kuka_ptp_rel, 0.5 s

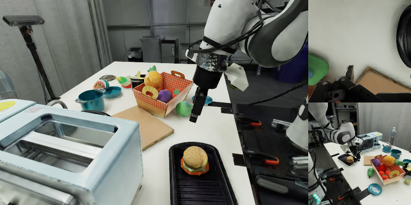R joints 6 -11 6 -165 -4 165 20, 393 81 106, 19 1 -98, 6 100 2, 88. Camera 386 580 431, 24 -84 -49, -97 -26 -4

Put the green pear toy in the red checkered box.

PTP_REL {A1 -0.36, A2 0.51, A3 -11.66, A4 -2.90, A5 0.21, A6 9.03, A7 -15.24}
